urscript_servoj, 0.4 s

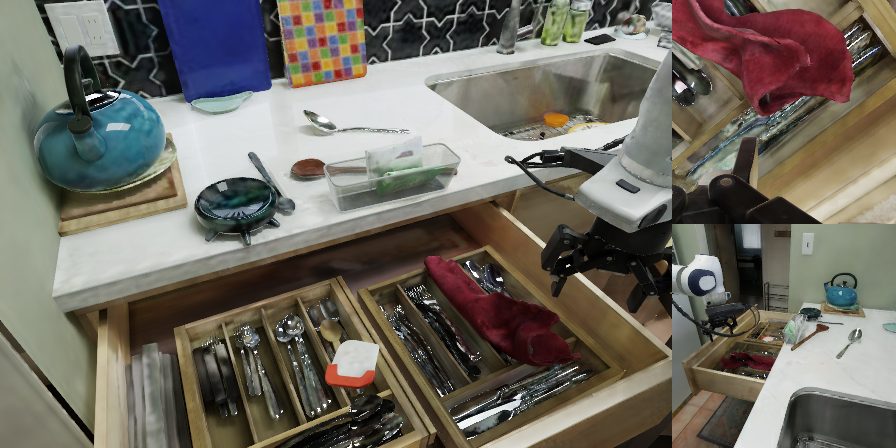R joints 6 2 14 -134 -1 139 -57, 480 183 0, 1 0 -100, -98 21 -1, 85. Camera 777 587 442, 8 -77 -63, -100 -9 -1
servoj([0.1115, 0.0425, 0.2527, -2.3401, -0.0191, 2.4183, -0.9897])
rq_move(0)

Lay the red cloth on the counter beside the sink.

servoj([0.0505, 0.1544, 0.2355, -2.2193, -0.0358, 2.3913, -1.4218])
